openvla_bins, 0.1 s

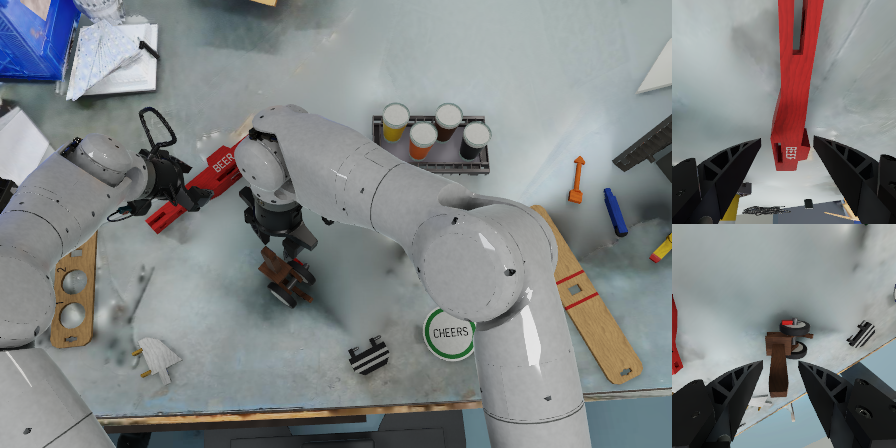R -103 40 920, -10 54 84, 77 57 -27, 45. L -265 -82 1054, 36 -2 93, -70 -67 25, 75. Camera 1026, 0 -34 -94

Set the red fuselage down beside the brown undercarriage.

128 127 127 129 128 128 171 128 128 128 128 128 128 215
